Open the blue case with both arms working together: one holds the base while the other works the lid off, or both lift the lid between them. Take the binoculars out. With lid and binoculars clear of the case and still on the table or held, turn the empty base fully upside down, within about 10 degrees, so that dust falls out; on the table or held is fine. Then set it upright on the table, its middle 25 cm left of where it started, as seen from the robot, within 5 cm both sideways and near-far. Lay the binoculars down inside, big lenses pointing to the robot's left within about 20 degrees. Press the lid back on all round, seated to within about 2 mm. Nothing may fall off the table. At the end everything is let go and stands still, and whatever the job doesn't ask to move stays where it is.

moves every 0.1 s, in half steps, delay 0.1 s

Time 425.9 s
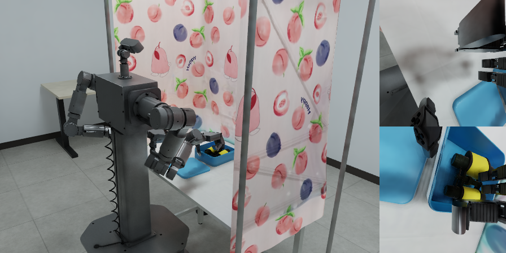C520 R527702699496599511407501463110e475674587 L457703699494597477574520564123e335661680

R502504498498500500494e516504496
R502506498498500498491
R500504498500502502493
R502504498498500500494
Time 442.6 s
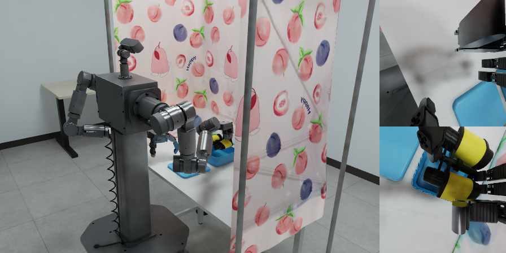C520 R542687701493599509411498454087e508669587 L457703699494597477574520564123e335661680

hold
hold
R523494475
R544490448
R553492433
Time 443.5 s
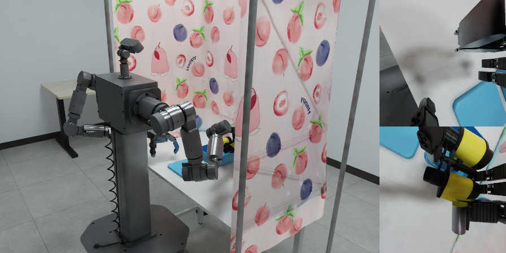C520 R555685682493599509411498455087e519669569 L457703699494597477574520564123e335661680

R551508405498508498490
R543524416498508498490
R539540425500508498490
R525556453e496496452
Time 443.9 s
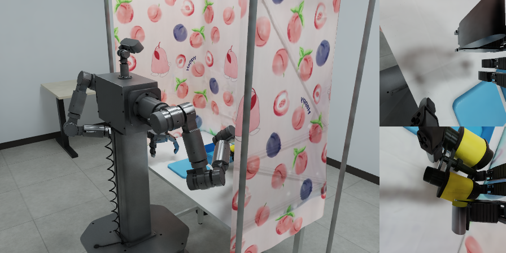C520 R565689663494599509408498461087e523667552 L457703699494597477574520564123e335661680

R510568479e491502477
R507568491
R502564498
R500546500
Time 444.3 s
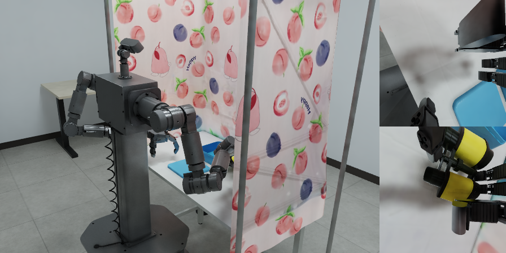C520 R567703658494599509407498462087e519668546 L457703699494597477574520564123e335661680

R498532500
R500516500
hold
hold
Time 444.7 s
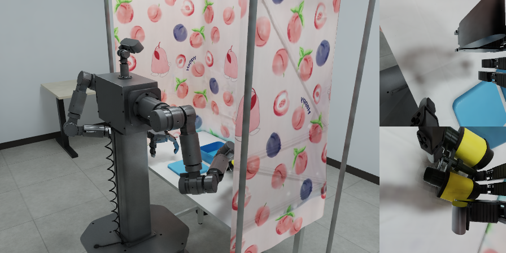C520 R568707659494599510408498462087e515671547 L457703699494597477574520564123e335661680

hold
R500500500498500500514
R500500500498500500505
R500500500500500500505
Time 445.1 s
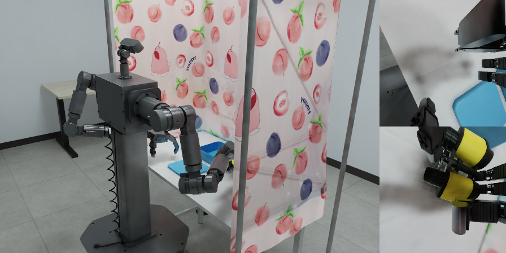C520 R568707659494599510407498462087e515670547 L457703699494597477574520564123e335661680

hold
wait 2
R500500500500500500517
R500500500500500500517
R500500500500500500506
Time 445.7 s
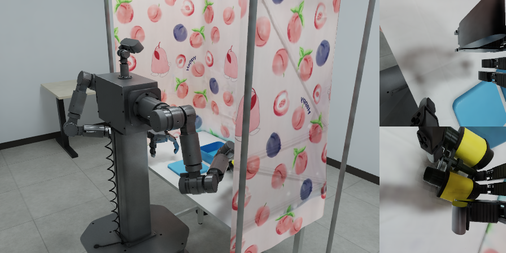C520 R568707659494599510407498462088e515670547 L457703699494597477574520564123e335661680

hold
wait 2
R500478500500500500505
R500454500500500500505
R500434498
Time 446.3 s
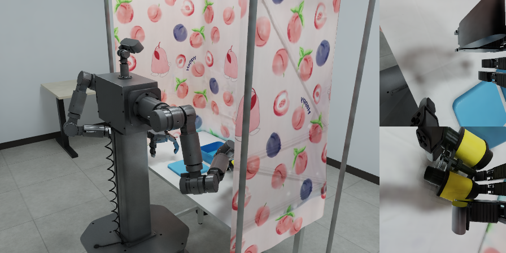C520 R568705658494599509407498463093e517669547 L457703699494597477574520564123e335661680

R500424498
R481428512500498500500
R463434527502494500500
R439468547504486498496e515496526
